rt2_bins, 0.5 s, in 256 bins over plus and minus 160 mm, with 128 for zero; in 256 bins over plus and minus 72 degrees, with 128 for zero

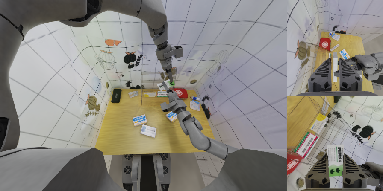R 498 -142 278, 97 18 -16, 5 50 86, 65. L 514 -173 339, -5 -41 -91, -100 -4 7, 34. Base. Head 0 53. Camera 53 25 745, 60 1 -80, 1 -100 0

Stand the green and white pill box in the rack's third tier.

0 128 128 128 128 128 128 123 127 127 128 128 128 128 209 128 128 128 128 128
